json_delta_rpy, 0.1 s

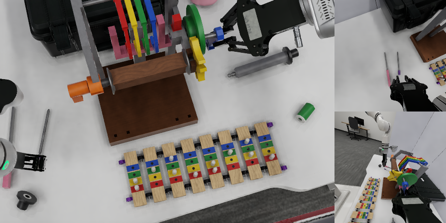R 413 -101 213, 20 77 -61, 95 -1 30, 10. L 348 251 59, 17 -7 -98, -36 -93 0, 28. Camera 110 69 822, 32 -9 -94, -27 -96 0

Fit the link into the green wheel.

{"right": {"position": {"x": -0.4, "y": 0.2, "z": 0.3}, "grip": 0.00}, "left": {"grip": 0.47}}
